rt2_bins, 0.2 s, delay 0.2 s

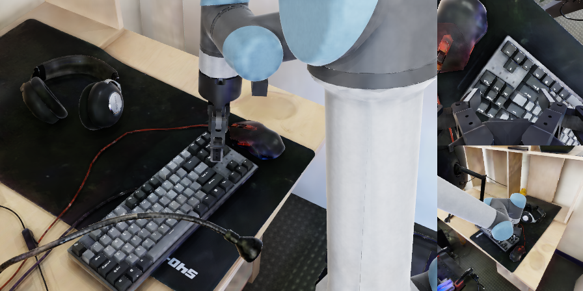R 466 -194 75, -6 19 -98, -48 85 19, 78. Camera 88 448 852, 35 -60 -72, -86 -50 0

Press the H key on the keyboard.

0 130 157 135 148 119 173 20
